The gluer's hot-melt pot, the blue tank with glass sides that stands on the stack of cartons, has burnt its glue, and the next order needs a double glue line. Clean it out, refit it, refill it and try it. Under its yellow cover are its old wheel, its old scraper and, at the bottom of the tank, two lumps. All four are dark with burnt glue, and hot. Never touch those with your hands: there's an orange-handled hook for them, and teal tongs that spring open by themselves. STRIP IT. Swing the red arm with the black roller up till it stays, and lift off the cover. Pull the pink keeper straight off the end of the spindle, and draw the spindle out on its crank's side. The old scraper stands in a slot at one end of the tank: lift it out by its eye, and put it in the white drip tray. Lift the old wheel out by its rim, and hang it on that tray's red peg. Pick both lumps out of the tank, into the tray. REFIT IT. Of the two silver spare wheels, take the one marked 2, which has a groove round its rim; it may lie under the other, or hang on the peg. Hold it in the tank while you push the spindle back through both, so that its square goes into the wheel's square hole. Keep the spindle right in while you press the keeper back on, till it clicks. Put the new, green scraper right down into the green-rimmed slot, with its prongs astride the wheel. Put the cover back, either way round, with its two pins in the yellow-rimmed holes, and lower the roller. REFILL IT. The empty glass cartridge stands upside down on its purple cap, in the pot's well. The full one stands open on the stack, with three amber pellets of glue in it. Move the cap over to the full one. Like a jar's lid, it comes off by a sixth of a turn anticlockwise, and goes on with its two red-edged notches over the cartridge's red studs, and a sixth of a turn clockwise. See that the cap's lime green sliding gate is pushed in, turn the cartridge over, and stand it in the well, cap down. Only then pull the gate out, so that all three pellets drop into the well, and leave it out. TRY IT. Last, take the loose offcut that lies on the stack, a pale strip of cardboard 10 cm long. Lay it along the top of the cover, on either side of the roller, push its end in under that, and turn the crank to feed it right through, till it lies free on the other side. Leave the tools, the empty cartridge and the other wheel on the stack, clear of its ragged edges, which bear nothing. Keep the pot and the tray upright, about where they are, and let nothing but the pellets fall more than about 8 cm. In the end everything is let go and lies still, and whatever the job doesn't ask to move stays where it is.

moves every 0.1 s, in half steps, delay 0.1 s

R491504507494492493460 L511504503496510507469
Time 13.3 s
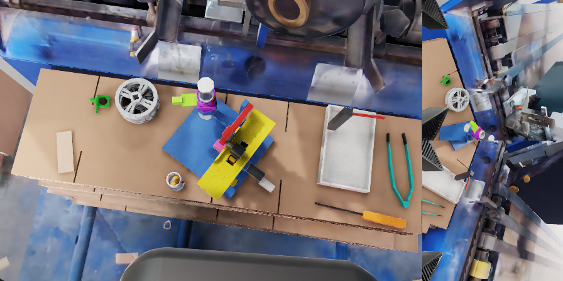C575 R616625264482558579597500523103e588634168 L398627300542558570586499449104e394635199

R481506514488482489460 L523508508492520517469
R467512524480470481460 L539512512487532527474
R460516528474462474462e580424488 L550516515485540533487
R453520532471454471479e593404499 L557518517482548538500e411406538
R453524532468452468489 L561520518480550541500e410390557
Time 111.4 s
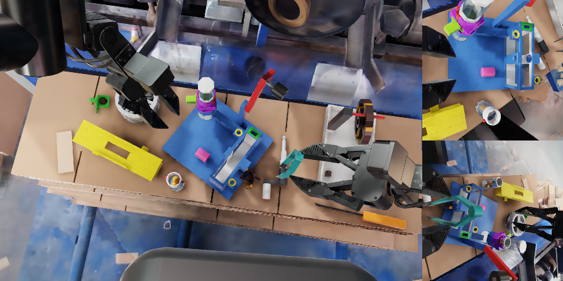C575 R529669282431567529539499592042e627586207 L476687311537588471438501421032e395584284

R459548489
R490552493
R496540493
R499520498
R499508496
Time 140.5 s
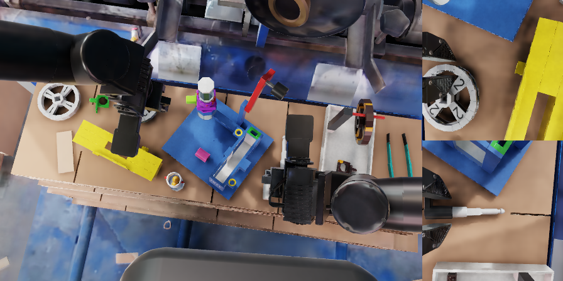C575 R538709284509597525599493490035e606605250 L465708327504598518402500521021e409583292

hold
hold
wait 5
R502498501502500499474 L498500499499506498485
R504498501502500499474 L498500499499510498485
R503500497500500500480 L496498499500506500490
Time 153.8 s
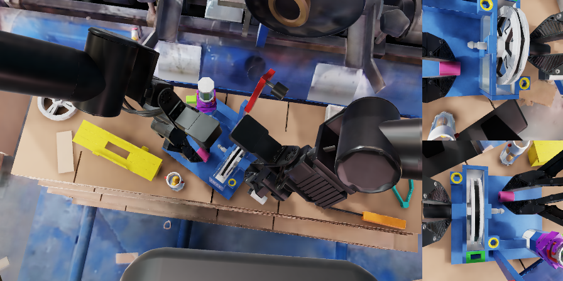C575 R519695284477596518562500579020e602585261 L493705295534590474439501421020e410586292

L504452522524500483490
L512456536545502467490
L503466526539502468490
L501472518530500473490
L506484507518500484490
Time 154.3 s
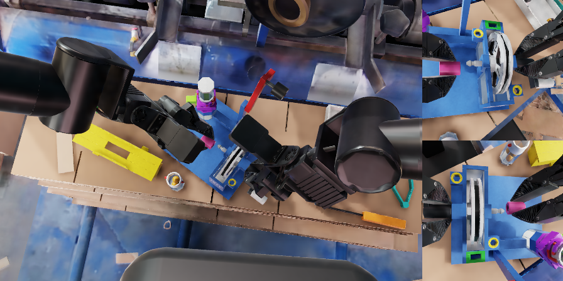C575 R519695284477596518562500579020e602585261 L496695303555584501443539428020e401582287

L508494491507500494490
L508498491e495508495
L501502496e495508495
hold
hold
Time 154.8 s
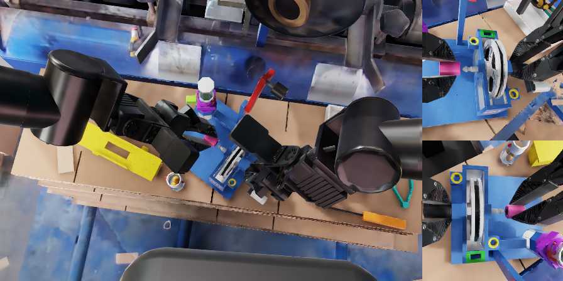C575 R519695284477596518562500579020e602585261 L497694302557582504444543429020e398583285

hold
hold
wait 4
L505496496
L509494493
L514496490
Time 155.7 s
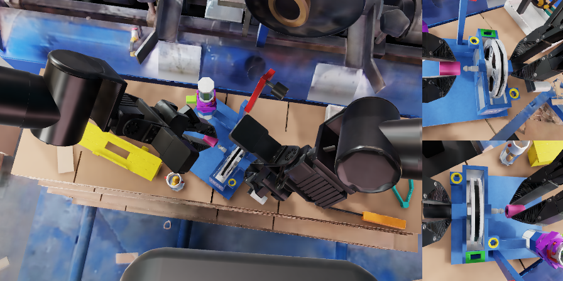C575 R519695284477596518562500579020e602585261 L498694301557582504444542429020e398583286

L516498489
L517498485
L518500484
L520498484
L520498484
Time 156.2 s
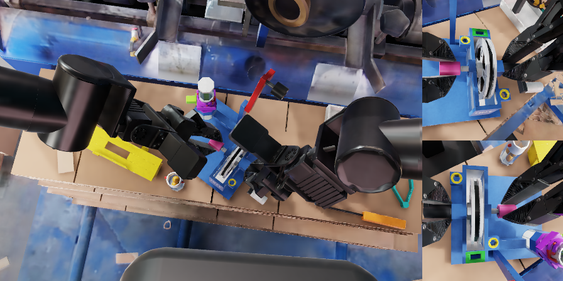C575 R519695284477596518562500579020e602585261 L501694299557582504444542429020e400584287

L519498486
L517498487
L509498493
L505498495
L505498495
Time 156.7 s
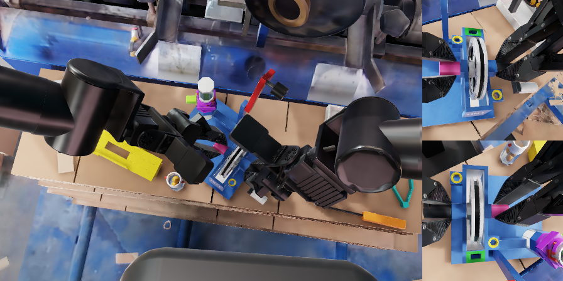C575 R519695284477596518562500579020e602585261 L503694298557582504444542429020e401584288

L505498495
L505498495
L505498495
L505498495
R500500500501502502514 L505498495498500501514
R500500500501502502513 L505498495498500501513
R500500500500500500510 L503498497500502500510
R505504495
R505504496
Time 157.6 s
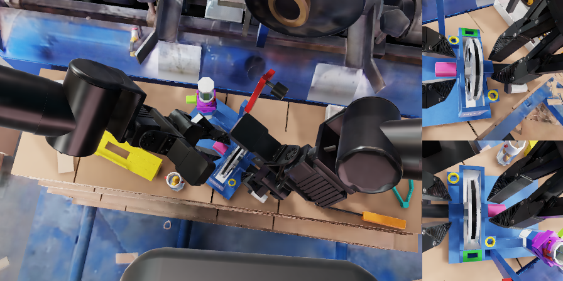C575 R518694285476595519562500578030e602585261 L504693297557582503444542429031e401584288

R506504498
R503504497
R507484494 L490486501
R510464493 L479470500
R511440495501486498500 L451462512499492504500
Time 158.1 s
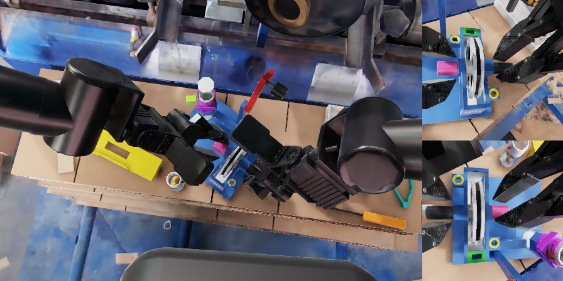C575 R520691283477596518562501578030e602582261 L501691296556583503443541429031e399582286

R513426494503470495500 L427462523497486511500
R508428500506452490500 L406482543496474522500
R504438505507440488500 L397500556496468530500
R499442504504438486500 L397508554495468533500
R501444502504438486500 L399510554495468533500e491494490
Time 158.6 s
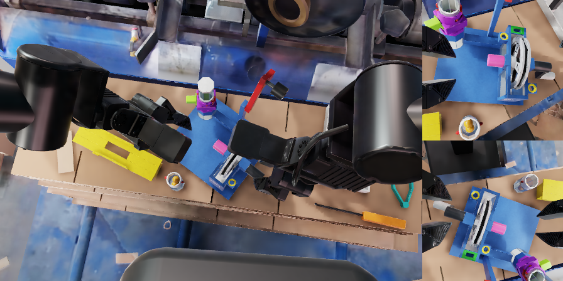C575 R522675281480598507517496599030e600566261 L474690307532594509454523414031e391576281

R501444502504436486500 L397512556495466533500e497498497
R502446499504436486500 L399514554494466531500
R504446499504436486500 L397514554494468531500
R505448495504438484500 L399512556494468531500
R507450496504438484500 L399512556495468533500
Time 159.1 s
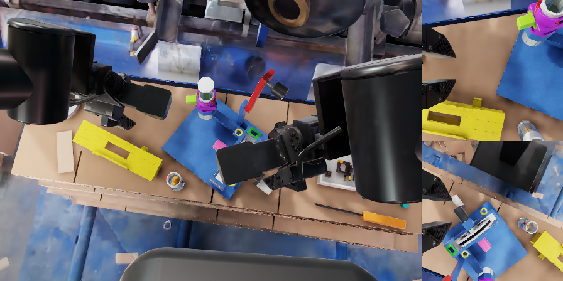C575 R522662280489599501463495593030e595553260 L449693319503600508476508403031e394574282

R508450498504438486500e492452479 L401514553495468533500
R508456498502448487500e496466480 L415514545493474527500
R503462497501456489500 L429512537494478523500
R502474501502468493500 L448510523497484518500
R503482503503480495500 L466508514498490513500
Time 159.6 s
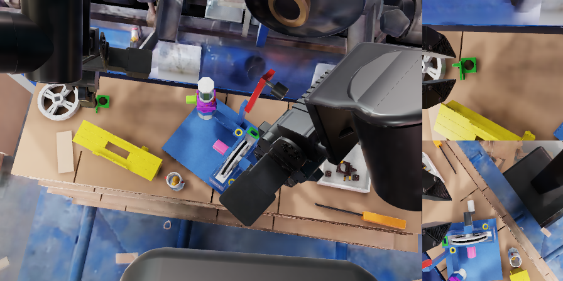C575 R523652279499600500425500566030e593543256 L427696330478598501499500400031e401575288

R502492501501490498500 L483506505498496507500e503512503
R501498504 L494504502e495510497
L501504496
hold
hold
